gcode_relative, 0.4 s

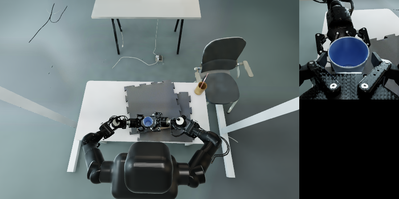R 333 -2 191, 10 88 -47, 99 -11 0, 88. L 333 4 141, 11 -93 -34, 99 11 0, 72. Camera 72 -31 1303, 38 3 -93, 3 -100 -1

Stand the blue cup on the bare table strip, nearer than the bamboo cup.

T1 G91 G1 X0.9 Y9.7 Z-6.7
T2 G91 G1 X0.0 Y0.0 Z0.0 A0.0 B0.0 C0.0 S65.3
